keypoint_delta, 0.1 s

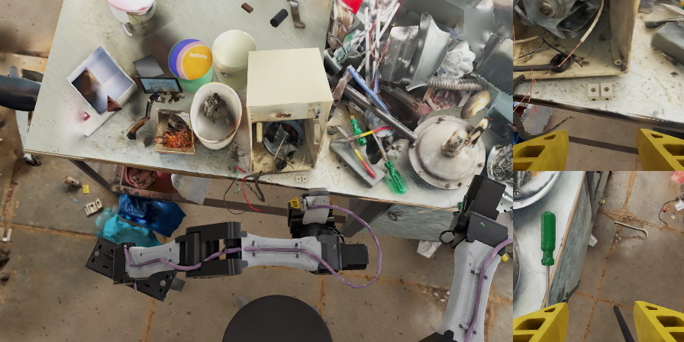R 478 1114 162, 48 88 7, 17 -2 -99, 45. L 121 1203 249, -7 54 84, 100 5 5, 46. Camera 1267, 0 97 26, 100 0 0

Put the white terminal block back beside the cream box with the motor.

R500500500499500504501500495 L497476498506499501497503499
